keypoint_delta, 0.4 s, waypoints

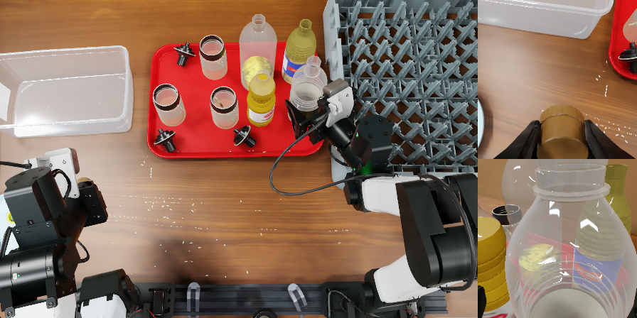R 131 749 384, -51 16 84, 85 1 52, 94. L -291 696 173, -15 77 62, 97 0 24, 31. Camera 889, -2 95 31, 100 2 0

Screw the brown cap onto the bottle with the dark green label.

R500492509496493500505492503 L500500500470500492531500507
